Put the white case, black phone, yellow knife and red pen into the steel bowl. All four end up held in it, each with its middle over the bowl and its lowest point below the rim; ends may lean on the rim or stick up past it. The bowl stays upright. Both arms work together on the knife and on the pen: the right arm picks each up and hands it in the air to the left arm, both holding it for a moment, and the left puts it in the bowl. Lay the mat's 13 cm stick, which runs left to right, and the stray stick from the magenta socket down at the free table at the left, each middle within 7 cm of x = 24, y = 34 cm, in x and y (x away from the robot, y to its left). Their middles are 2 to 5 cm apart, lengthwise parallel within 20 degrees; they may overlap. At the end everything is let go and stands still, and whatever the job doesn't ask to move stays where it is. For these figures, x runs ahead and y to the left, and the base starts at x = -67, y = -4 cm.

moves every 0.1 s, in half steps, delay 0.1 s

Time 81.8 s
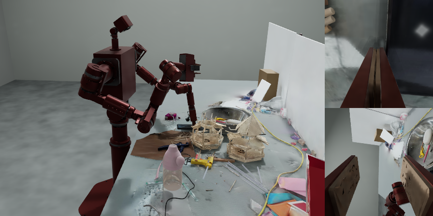C520 R549593658564523573499596471037e482645614 L556715729516598486503514599000e508657799 E501555

L507502529500480502500
L507500529500482502500
L507500529500482500500
L502484514502490500500
L500466498
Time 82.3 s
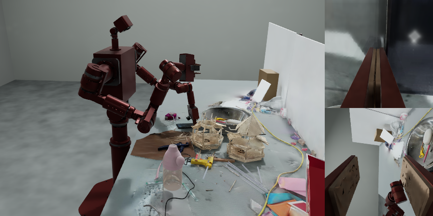C520 R549593658564523573499596471037e482645614 L558714736517598489487513598000e508657803 E501555

L514442520509498492528
L527428546518498487528
L520456531512500490511
L505488507
hold
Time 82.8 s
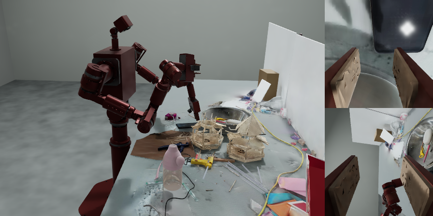C520 R549593658564523573499596471037e482645614 L561702742524597498486506599028e511653803 E501555

hold
hold
L503504504500498498500e496504501
L512514512503496491500e489514504
L520526521507494481500e476524504
L525532526511494472500e467534506
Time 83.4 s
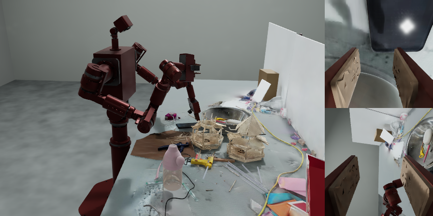C520 R549593658564523573499596471037e482645614 L563704743529596500484505599028e509656804 E501555

L523530526513496469500e459538507
L518524523510496468500e455540510
L512518520508498466500e453538512
L506510513507502470500e457534512
L501504508506502477500e467524508
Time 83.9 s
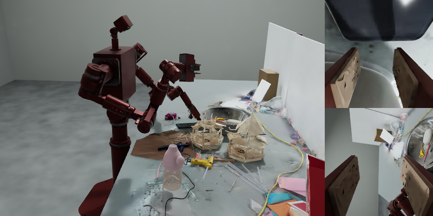C520 R549593658564523573499596471037e482645614 L568710749555583509482501598028e499665806 E501555

L501500504503500485500e480514504
L500502502e492506501
hold
hold
hold
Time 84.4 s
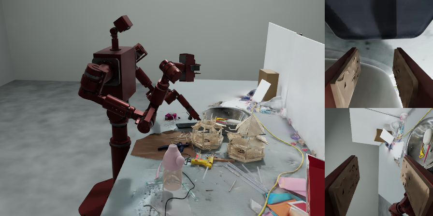C520 R549593658564523573499596471037e482645614 L568710750562577511482501598028e495668807 E501555

hold
L508508501
L517516503
L519520505
L519520503
L514514501
L494506499499502508500
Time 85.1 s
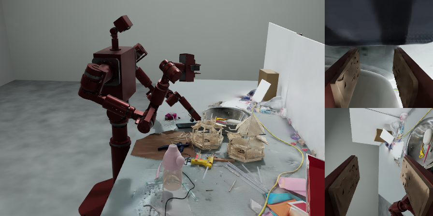C520 R549593658564523573499596471037e482645614 L572714751562577511482501598028e496667807 E501555

L477502496497504515500
L470502493497502517500
L472502493499502516500
L472502493497504517500
L472502493497504517500
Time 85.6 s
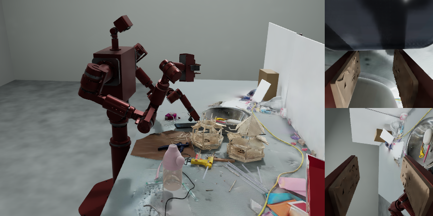C520 R549593658564523573499596471037e482645614 L567715750553585508484501599028e497667806 E501555

L470502493497502517500
L473500495499502516500
L473500495499502516500
L471502495497500517500
L471502495497500517500
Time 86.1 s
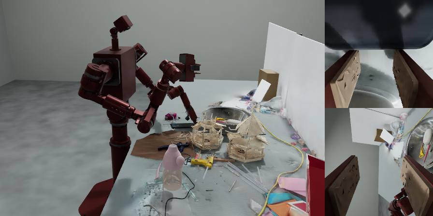C520 R549593658564523573499596471037e482645614 L560715748539592505486501599028e498666805 E501555

L479502496498500513500
L479502496498500513500
L473500497499500514500
L471500495497502517500
L479502498498502513500
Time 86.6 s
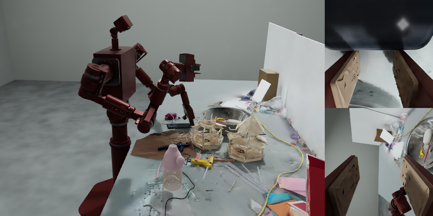C520 R549593658564523573499596471037e482645614 L553716747526596503486501599028e498666804 E501555

L481500497499500506500
L475500496499500506500
L471502495
L471502495501500504500
L471500495499500506500
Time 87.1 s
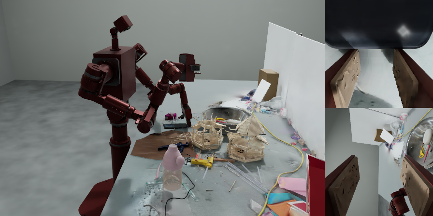C520 R549593658564523573499596471037e482645614 L547716746521598502486501599028e497667803 E501555

L471500495499500506500
L475502496
L475502496499500504500
L471502497499500506500
L471500497
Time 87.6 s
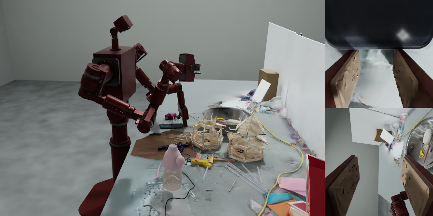C520 R549593658564523573499596471037e482645614 L540716745516599502486501599028e495668802 E501555

L471500495499500506500
L471502495499500506500
L471502495499500506500
L475500496
L475500496499502504500
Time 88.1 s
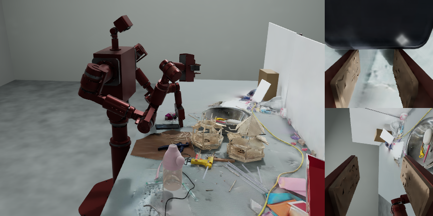C520 R549593658564523573499596471037e482645614 L532716744511599501486501599028e492670801 E501555

L473502495499504504500
L470502493501504506500
L470500493501504506500
L470500493499504504500
L472502493499504504500
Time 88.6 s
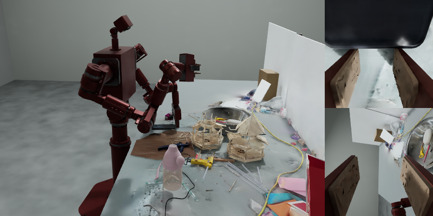C520 R549593658564523573499596471037e482645614 L526716743507600500489500599028e490671801 E501555

L479500496
L479500494499504504500
L474500492499508506500
L472500491501510506500
L472502491501512504500
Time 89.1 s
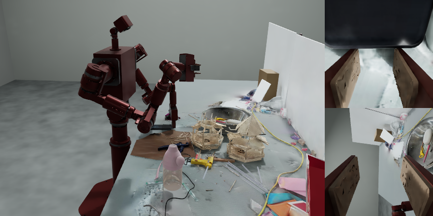C520 R549593658564523573499596471037e482645614 L519716741503600500493501600028e488672800 E501555

L472502489499512504500
L472500491499510506500
L474500490501510506500
L472500493501510504500
L470500493501510504500
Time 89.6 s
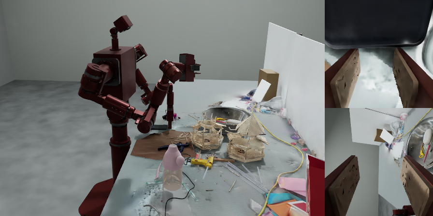C520 R549593658564523573499596471037e482645614 L512716739499600500503500600028e487673798 E501555

L470500493501510506500
L472500493499510506500
L473500495499510504500
L471500495501512504500
L473500495501510506500
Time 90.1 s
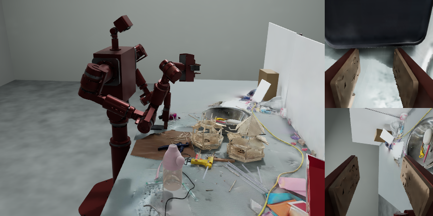C520 R549593658564523573499596471037e482645614 L505716737495600500512501599028e485674797 E501555

L471500499501506506500
L472500503501502504500
L470500505501500506500
L470500505501500506500
L470500503501500506500
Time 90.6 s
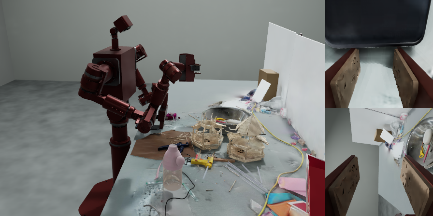C520 R549593658564523573499596471037e482645614 L497716737490600501516500599028e482675796 E501555

L470502505
L476502504501500504500
L492484501
L506468499
L503434506500500500516
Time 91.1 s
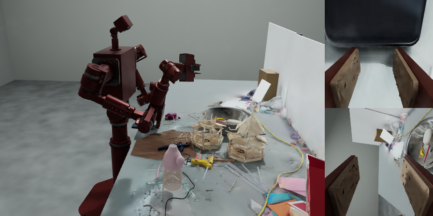C520 R549593658564523573499596471037e482645614 L492714738487599502516500599028e480676795 E501555

L495406515500500500516
L496440511e522488486
L500484502e515494503
hold
hold
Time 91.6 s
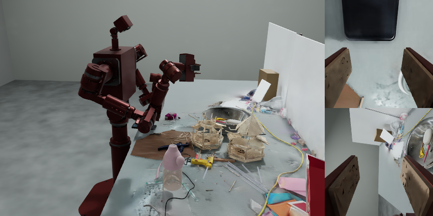C520 R549593658564523573499596471037e482645614 L492701740486599502515500599044e483674791 E501555

hold
L496502499498500502500e496502503
L481508497496496511500e485508507
L461514497493490519500e469516510
L442520496491482530500e454522514
L424520495487478541500e438528519
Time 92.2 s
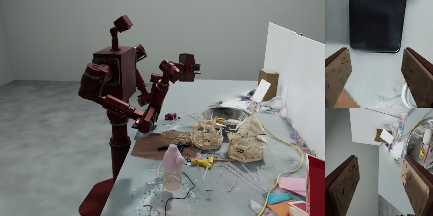C520 R549593658564523573499596471037e482645614 L486703740477597498510505599044e479676793 E501555

L411518494484472548500e423530522
L401514491486466555500e409528525
L395506491485460562500e395524527
L393498491485454566500e383518529
L397488494486450570500e373510531
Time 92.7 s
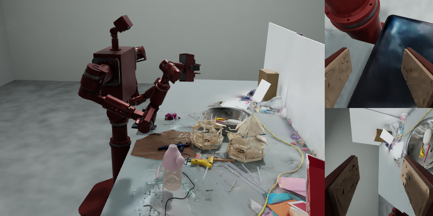C520 R549593658564523573499596471037e482645614 L462706738439574471473515595044e456682799 E501555

L406480497487446574500e366498532
L419476502489440575500e359486532
L433474512494436576500e357472530
L445474522497434576500e357458528
L460478536501434573500e361444527
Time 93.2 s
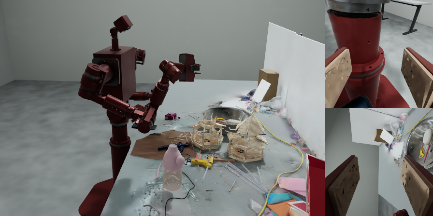C520 R549593658564523573499596471037e482645614 L441701739434522428425487565044e421679807 E501555

L470486550503432571500e368432524
L478494567508432568500e374420521
L480500581511432563500e385412517
L478504593514434556500e397406515
L476504604516438552500e410404510
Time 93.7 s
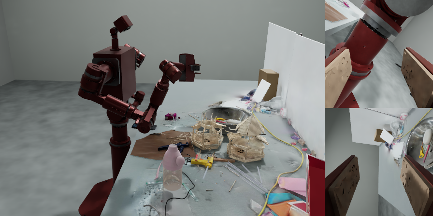C520 R549593658564523573499596471037e482645614 L435699758491501400427432506044e387658813 E501555

L475504610516444546500e426408507
L473504611518450542500e440412505
L470500605519456535500e450418503
L470496593517462527500e460428501
L474494578514470520500e471442499
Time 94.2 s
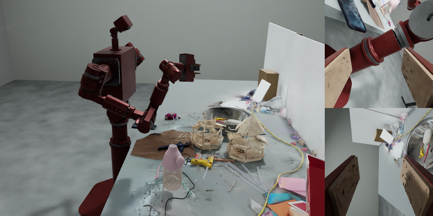C520 R549593658564523573499596471037e482645614 L428699785532521407461414467044e371638814 E501555

L480494558511478514500e482458499
L490496532506488509500e490476500
L496498511e496492501
hold
hold
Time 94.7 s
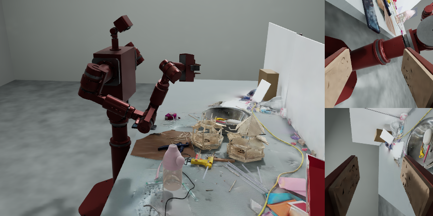C520 R549593658564523573499596471037e482645614 L425698793540528412471413460044e367631814 E501555

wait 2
L506504491496496499500e502504498
L526510463483486495500e507516493
L546518429468474494500e512528488
L560526404459464499500e517538481
L562536391454460506500e522544476
L552546385458460514500e526548473
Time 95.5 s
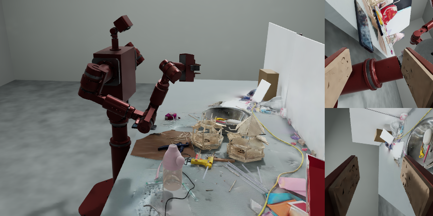C520 R549593658564523573499596471037e482645614 L435703777558506419477406476044e370636811 E501555

L538556385464464523500e527546471
L521556392470474526500e526540473
L509546413480484522500e520532478
L500530445490492514500e512518486
L500512478497498507500e505506495
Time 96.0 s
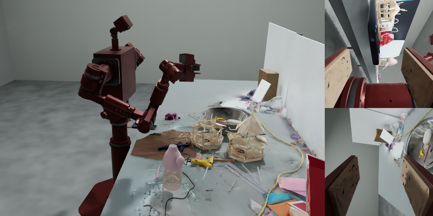C520 R549593658564523573499596471037e482645614 L442716751577499436498400499044e376646805 E501555

L501502496
hold
hold
hold
L509500496500498500487
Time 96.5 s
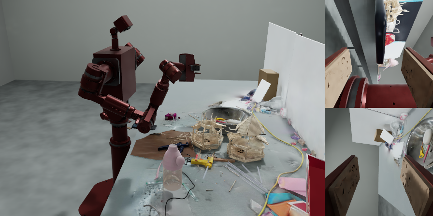C520 R549593658564523573499596471037e482645614 L443717749577500436499400500044e376647804 E501555

L521500492500498500487
L526500489500500500495
L526500489e507508517
L523500490e508508521
L523500492
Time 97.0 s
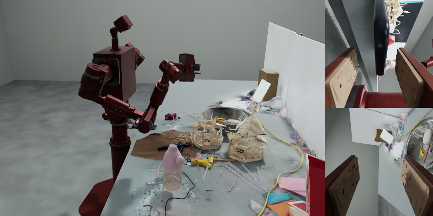C520 R549593658564523573499596471037e482645614 L448717747577500437500400500033e377648805 E501555

L525498489
L526498489
L526500489e511512514
L523500490e511512518
L512500498500500500468
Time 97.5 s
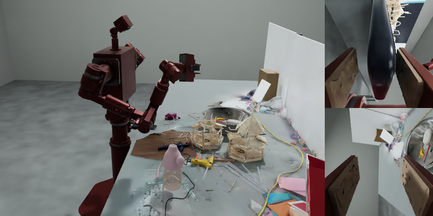C520 R549593658564523573499596471037e482645614 L454716744577500437500400500032e379650807 E501555

L502500500500500500468
L500502500500500500491
L500502500500500500491
L500500500500500500491
L500476500
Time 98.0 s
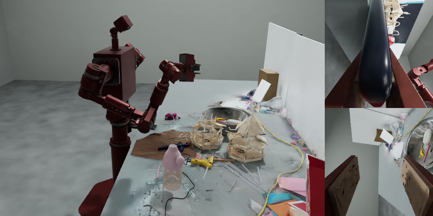C520 R549593658564523573499596471037e482645614 L455716744577499437499400501010e379650808 E501555

L500454500
L513434504
L528426507
L534422510e481456542
L539420511e486460547
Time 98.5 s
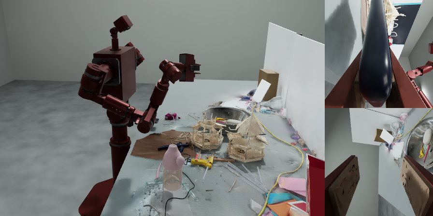C520 R549593658564523573499596471037e482645614 L460702745578500437500400500010e374641811 E501555

L541418511
L543420511
L524454508
L504488501
hold
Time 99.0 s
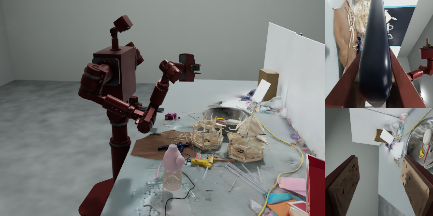C520 R549593658564523573499596471037e482645614 L469686748578500437500400500010e371634820 E501555

hold
hold
L504498497503502495491e502506502
L513494492511510482491e514524512
L525492483522520465491e531548527
L539492481533528449491e550568540
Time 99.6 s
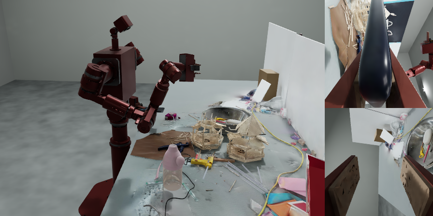C520 R549593658564523573499596471037e482645614 L470685746574497433491401494010e374637822 E501555

L551494481541532436491e567582547
L565498486551534424491e587590553
L579500496557532412491e604588556
L597500507562528405491e618582558
L613496518564524403491e628570556
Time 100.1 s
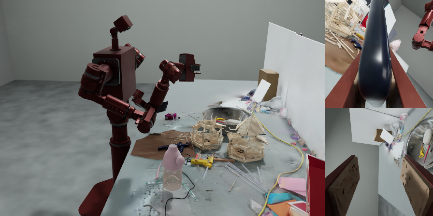C520 R549593658564523573499596471037e482645614 L486685743546493412427440467010e395657835 E501555

L628486532563518401491e634554553
L638474542562512404491e631538550
L638462546557506410491e622522545
L628450546551502420491e606510538
L609446543541500432491e587502531
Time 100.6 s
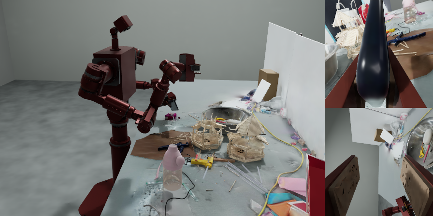C520 R549593658564523573499596471037e482645614 L519679752536512408411535470010e426668847 E501555

L582452536530498450491e565498523
L549470522517498472491e537496514
L518488507506500489491e515498505
L504496501
hold
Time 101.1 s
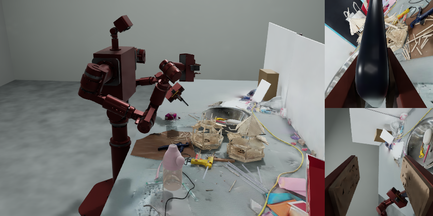C520 R549593658564523573499596471037e482645614 L534671758541517411428566480010e439668852 E501555

hold
hold
L504502499502500500491e502502498
L517506503505496493491e506508489
L536510506512494486491e508516478
L553514511516492479491e516524467
